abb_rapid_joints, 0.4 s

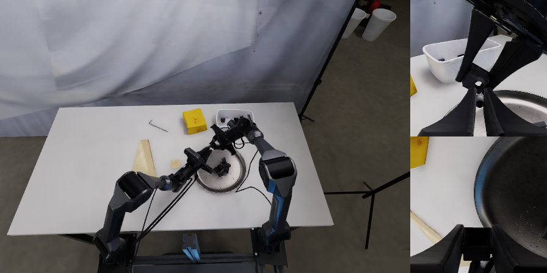R joints 17 114 -81 39 54 35, 408 -116 113, 14 55 -83, -67 -56 -49, 26. L joints -49 124 -55 -3 -56 2, 373 -86 114, 71 -69 -15, -70 -72 0, 7. Camera -117 -44 1026, 53 -3 -85, -6 -100 0
T_ROB_R: MoveAbsJ [17.2,114.4,-80.9,39.3,53.7,34.5], vmax, fine, tool0;
T_ROB_R: g_MoveTo 26.0;
T_ROB_L: MoveAbsJ [-49.3,123.8,-54.6,-3.4,-55.9,1.9], vmax, fine, tool0;
T_ROB_L: g_MoveTo 6.8;

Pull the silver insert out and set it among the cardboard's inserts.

T_ROB_R: g_MoveTo 0.0;
T_ROB_L: MoveAbsJ [-48.9,121.5,-51.5,-3.5,-54.9,1.9], vmax, fine, tool0;
T_ROB_L: g_MoveTo 0.0;
